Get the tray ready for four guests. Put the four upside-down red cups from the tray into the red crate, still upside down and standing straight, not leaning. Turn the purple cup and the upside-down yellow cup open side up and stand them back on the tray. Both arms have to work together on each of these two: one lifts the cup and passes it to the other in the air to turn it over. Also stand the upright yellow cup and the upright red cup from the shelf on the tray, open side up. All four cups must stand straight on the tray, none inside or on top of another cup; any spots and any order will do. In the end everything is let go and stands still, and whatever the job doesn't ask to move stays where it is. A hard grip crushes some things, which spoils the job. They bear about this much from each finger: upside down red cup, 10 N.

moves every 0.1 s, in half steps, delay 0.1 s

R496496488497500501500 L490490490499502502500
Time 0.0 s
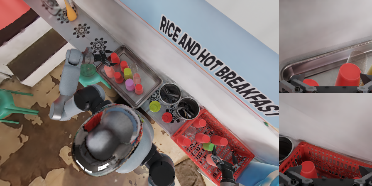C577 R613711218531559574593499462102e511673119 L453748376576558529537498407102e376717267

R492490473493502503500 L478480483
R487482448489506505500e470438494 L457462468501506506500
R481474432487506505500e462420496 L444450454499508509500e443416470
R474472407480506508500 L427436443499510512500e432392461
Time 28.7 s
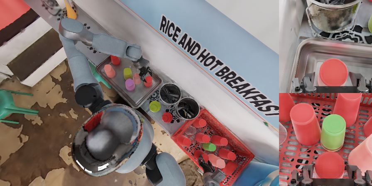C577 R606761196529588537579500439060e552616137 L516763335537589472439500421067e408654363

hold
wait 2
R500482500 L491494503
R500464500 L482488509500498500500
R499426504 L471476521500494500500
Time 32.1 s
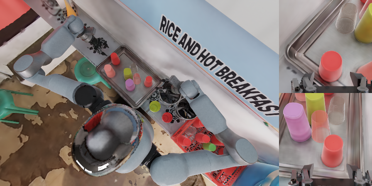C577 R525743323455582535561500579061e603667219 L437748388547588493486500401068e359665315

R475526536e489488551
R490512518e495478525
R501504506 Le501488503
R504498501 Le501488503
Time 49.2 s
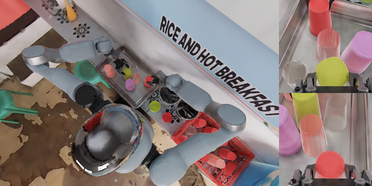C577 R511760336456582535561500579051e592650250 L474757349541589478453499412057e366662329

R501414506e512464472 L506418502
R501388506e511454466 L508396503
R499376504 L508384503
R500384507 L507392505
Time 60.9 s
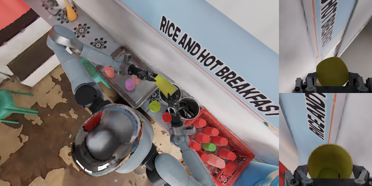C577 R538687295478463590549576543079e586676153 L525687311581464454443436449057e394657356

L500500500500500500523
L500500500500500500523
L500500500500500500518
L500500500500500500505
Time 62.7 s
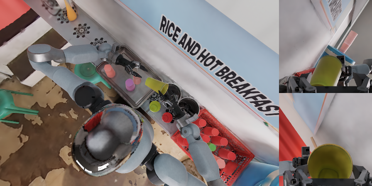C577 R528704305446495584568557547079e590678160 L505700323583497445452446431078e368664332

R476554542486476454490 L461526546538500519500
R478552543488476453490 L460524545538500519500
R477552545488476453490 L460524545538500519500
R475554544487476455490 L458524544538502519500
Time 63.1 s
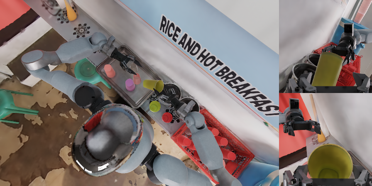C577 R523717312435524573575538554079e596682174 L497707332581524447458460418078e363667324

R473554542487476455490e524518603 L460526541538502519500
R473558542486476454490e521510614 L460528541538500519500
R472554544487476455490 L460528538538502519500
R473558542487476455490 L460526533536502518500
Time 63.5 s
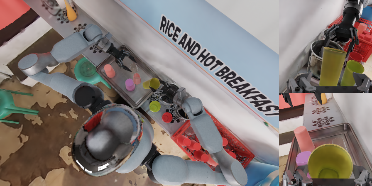C577 R518729319436549559575522563079e600684191 L489712340576547455461477411078e361668320

R473564540487476455490 L463526533534502518500
R474566538486476457490e497446646 L469522525526502515500
R475570536487478459490e490410653 L474518521524502511500
R488566528491484470490 L481514514516502509500
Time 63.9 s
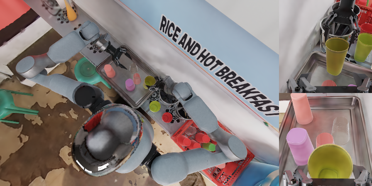C577 R511743327448575541566505575079e601678221 L481719348567567468462495408078e360668316

R499564516494490481490 L490508508511502505500
R503552507496498492490 L495504504e497482498
R501540503e494480523 Le498480499
R503524499e498476513
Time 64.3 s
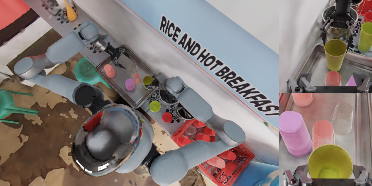C577 R509754330455582535562500579079e599671235 L479720349565571472461500408078e359666315

R507510500
R506502502
R506502502
R506502502
R506502502
R504502501
R504502501
R503502502
hold
R502502501500500500514 L499508494501506503500
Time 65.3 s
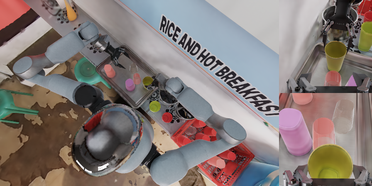C577 R509756330455582535562500579079e598668236 L479720349565571473461500408078e359665316

R503502499500500500514 L497516491504514505500
R503490495502500501511e503460502 L492530483507528507500
R504474491e507444497 L490540476509536511500
R515454481505498503500 L489552470510544514500
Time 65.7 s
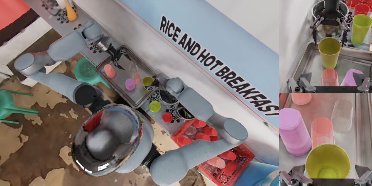C577 R510755330455582536562500578091e599665236 L478724346558575467448502415078e361664320

R518440474507498507500 L487556467513548513500
R526428462509500511500e521448427 L487558467514550515500
R529418457510498514500e521444413 L486556464513552516500
R533430455509498511500 L488546465511546515500
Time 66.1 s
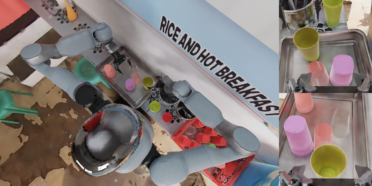C577 R514745326451578539562499578091e602657228 L476734341540582459425504434078e367661331

R529444462508500510500 L489540470511540512500
R516462470506500509500 L490530479506528509500
R511472481505500506500 L492520483503520507500
R502486487e500488483 L493512493502508504500
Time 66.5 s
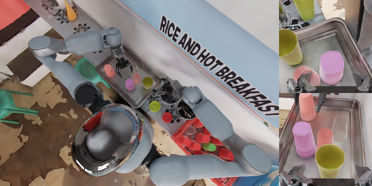C577 R521733318446572544562499578091e604651212 L475742335520588457408501460078e375659341

R496494492e499488497 L497504498
R493498495 L497502501
R492498497 L497502501
R492496497 L497502501
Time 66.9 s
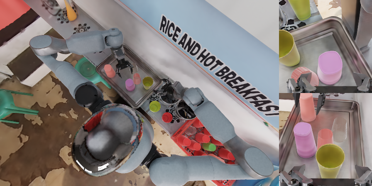C577 R522733317445571544562499578091e605650210 L474743334518588457407500462078e376659342

R492496497 L497502501
R494498498
R497498498
hold
hold
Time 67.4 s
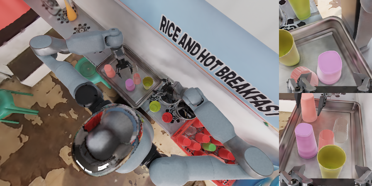C577 R521732317445571544562499578091e604650210 L474743334518589457407500462078e376659342

hold
hold
L500518493
L501534484
L505556467
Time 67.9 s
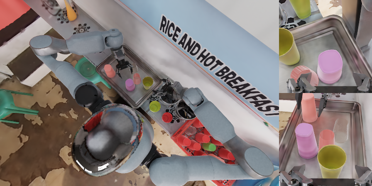C577 R521732317445571544562500579091e604650210 L474745334518589458408500462078e376659342

L513568460
L508558464
L505540475
L503520488
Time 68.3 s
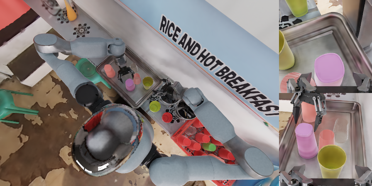C577 R521732317445571544562500579091e604650210 L476756328518589457408500462078e379659345

L500506493
hold
hold
L498484506
L495468514
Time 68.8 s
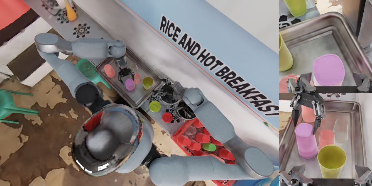C577 R521732317445571544562500579091e604650210 L476758327517589457407499462078e379659345

L496442531
L493428539
L496438538
L498456528
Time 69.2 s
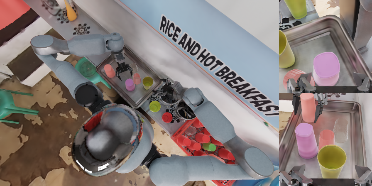C577 R521732317445571544562500579091e604650210 L473747332517589457407499463078e377659342

L500478514
L503492507
L503496502
L503496502
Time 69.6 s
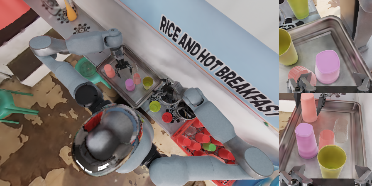C577 R521732317445571544562500579091e604650210 L473743334517589457407500462078e376659342

L503496502
L503498502
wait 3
L505516493
L509532484
L507558468
L508572460
L504562462
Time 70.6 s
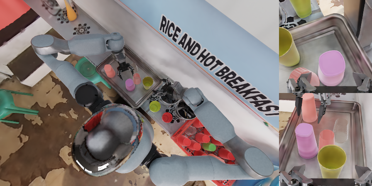C577 R521732317445571544562500579091e604650210 L476751332519589458408501462078e377659343

L500544471
L499522484
L495510489
L496504495
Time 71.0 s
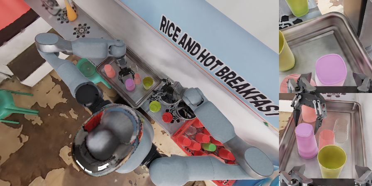C577 R521732317445571544562500579091e604650210 L477758328518589457408501462078e380659346

L496504495
L496504495
L496504495
L497502498
hold
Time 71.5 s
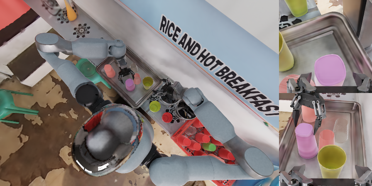C577 R521732317445571544562500579091e604650210 L477758327518589457407500462078e380659346

hold
L497484508
L494468515
L493442532
L490426539
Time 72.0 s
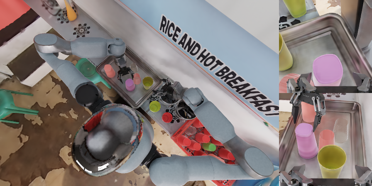C577 R521732317445571544562500579091e604650210 L475754328516588456407499463078e379659344

L496438538
L499456530
L499478516
L503490509
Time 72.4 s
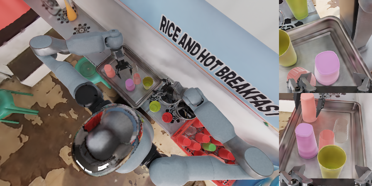C577 R521732317445571544562500579091e604650210 L473744334517589457407499463078e376659342

L502496504
L502496504
L502496504
L502496504
L502498504
hold
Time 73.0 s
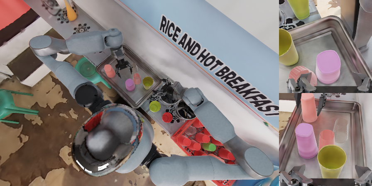C577 R521732317445571544562500579091e604650210 L473743334517589457407500462078e376659342

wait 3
L504516491
L507534483
L505558467
L508572460
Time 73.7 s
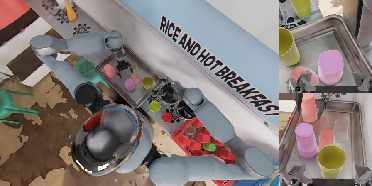C577 R521732317445571544562500579091e604650210 L475747333519589458408501462078e377659343

L504560462
L501544470
L501522484
L497510491
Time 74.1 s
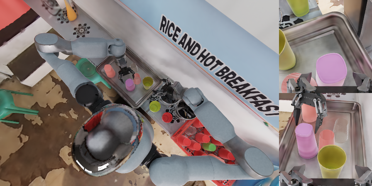C577 R521732317445571544562500579091e604650210 L477757328518589457408501462078e380659345

L496504495
L496504495
L498504496
L498504496
L498502496
hold
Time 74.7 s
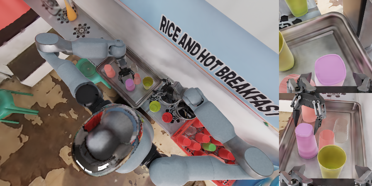C577 R521732317445571544562500579091e604650210 L477758327518589457407500462078e380659346

hold
hold
hold
L500502500500500500471
L500502500500500500471
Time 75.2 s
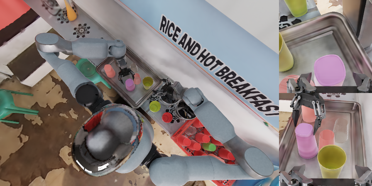C577 R521732317445571544562500579091e604650210 L477758327518589457407500462074e380659346

L500502500500500500478
L500502500500502500491
L500502500500502500492
L500500500500500500492
